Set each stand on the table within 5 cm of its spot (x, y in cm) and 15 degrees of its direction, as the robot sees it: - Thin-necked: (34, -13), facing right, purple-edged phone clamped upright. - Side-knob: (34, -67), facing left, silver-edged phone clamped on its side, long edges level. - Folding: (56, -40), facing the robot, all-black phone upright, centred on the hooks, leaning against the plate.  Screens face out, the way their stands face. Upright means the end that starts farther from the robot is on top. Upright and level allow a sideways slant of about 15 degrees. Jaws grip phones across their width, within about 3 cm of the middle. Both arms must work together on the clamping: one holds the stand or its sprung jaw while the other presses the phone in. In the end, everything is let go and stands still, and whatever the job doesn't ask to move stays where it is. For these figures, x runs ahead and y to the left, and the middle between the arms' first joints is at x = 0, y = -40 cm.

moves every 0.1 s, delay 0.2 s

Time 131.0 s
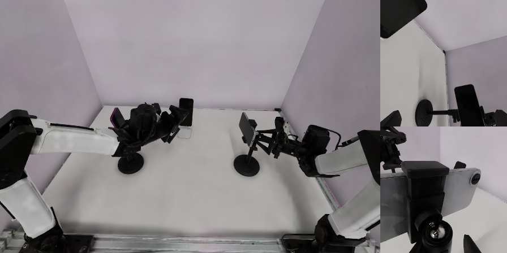C541 R567623379416506553553498585041 L496610387565523573539408494094

R496498495498495502500
R505497491499496502500
R512497487499497502500
R514498486499497502500
R514498484499498501514
R512499484498499501514
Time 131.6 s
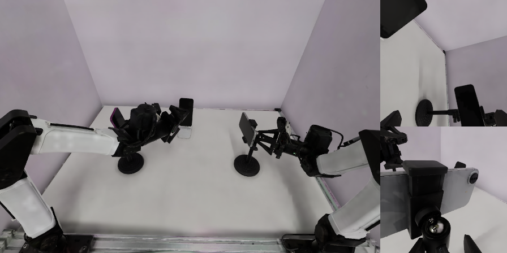C541 R569623378415506552552498585041 L496610387565523573539408494094

R509500483498498501509
R506502483498497501500
R504504483498497501500
R504504484498497500500
R503503484499497500500
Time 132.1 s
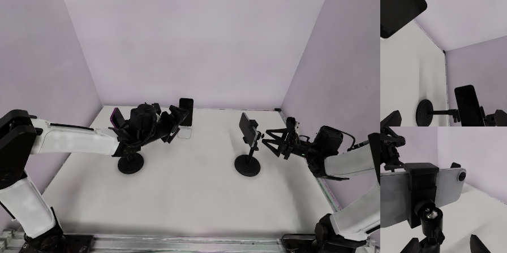C541 R575621376416505554554498584055 L496610387565523573539408494094

R503502485500497500500
R500503486499497500500
R498504487499497501500
R496503489499496501500
R496503490499497500500
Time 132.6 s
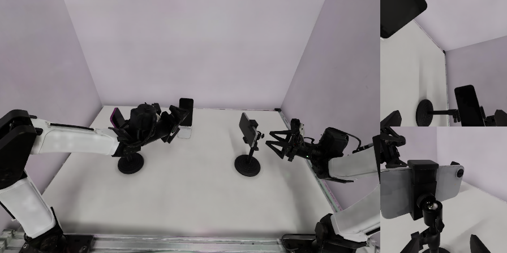C541 R578621375416505555555498584055 L496610387565523573539408494094

R497502491499497500500
R497502491
R497502492
R498502494
R499502497
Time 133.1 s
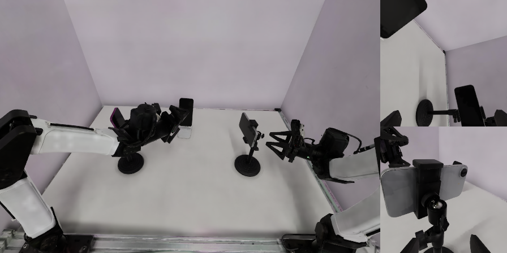C541 R577622373416506553553499585055 L496610387565523573539408494094

hold
hold
hold
hold
hold
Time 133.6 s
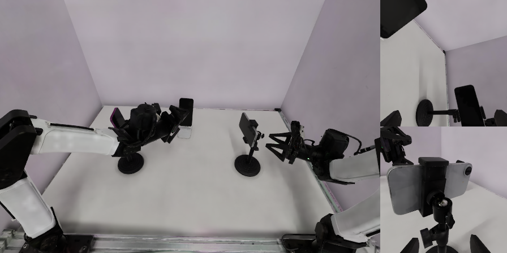C541 R577622372415506552552500585055 L496610387565523573539408494094

hold
hold
hold
hold
hold
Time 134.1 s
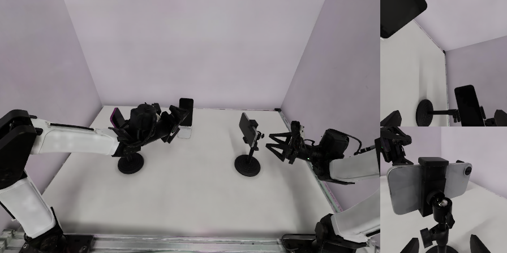C541 R577622372415506552552500585055 L496610387565523573539408494094

hold
hold
hold
hold
hold
